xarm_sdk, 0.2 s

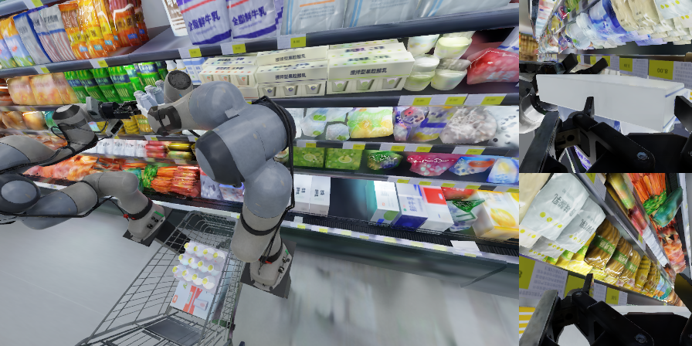R 354 167 -18, 30 70 -64, -91 40 2, 88. L 337 309 25, 50 -85 -19, 84 52 -14, 88. Camera -230 -561 442, 55 34 -76, 33 -93 -18
right.set_servo_cartesian([353.8, 167.0, -18.0, 178.6, 49.9, -114.9])
right.set_gripper_position(850)
left.set_servo_cartesian([336.9, 309.1, 25.3, -142.9, 76.2, 158.3])
left.set_gripper_position(850)

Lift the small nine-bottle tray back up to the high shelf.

right.set_servo_cartesian([365.4, 185.0, -10.8, 179.7, 51.8, -112.7])
right.set_gripper_position(847)
left.set_servo_cartesian([321.4, 292.8, 27.4, -142.7, 76.9, 155.5])
